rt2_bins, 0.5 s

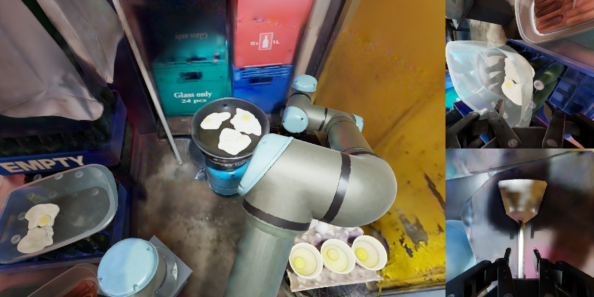R 669 152 162, -9 -6 -99, 56 -83 0, 39. L -217 612 336, 62 -1 -79, -72 39 -57, 69. Camera 71 3 1005, 42 34 -84, 63 -78 0

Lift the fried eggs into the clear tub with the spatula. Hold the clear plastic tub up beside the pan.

0 127 129 115 128 128 128 142 137 128 116 129 126 130 52
